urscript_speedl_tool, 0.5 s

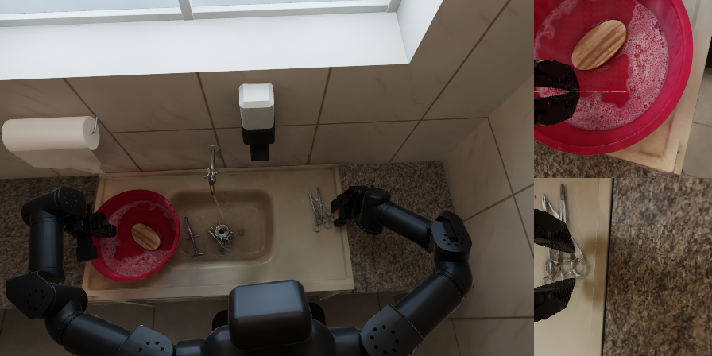R 243 1314 379, -20 98 -2, 11 0 -99, 37. L -569 1224 291, 1 100 1, -97 1 -25, 2. Camera 1346, -1 92 38, 100 1 0

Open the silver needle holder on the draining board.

speedl(in_tool([0.001, 0.000, -0.001, 0.00, 0.00, 0.00]), a=5) # right
rq_move(153) # right
speedl(in_tool([-0.003, 0.005, 0.116, 0.00, 0.00, 0.00]), a=5) # left
rq_move(255) # left
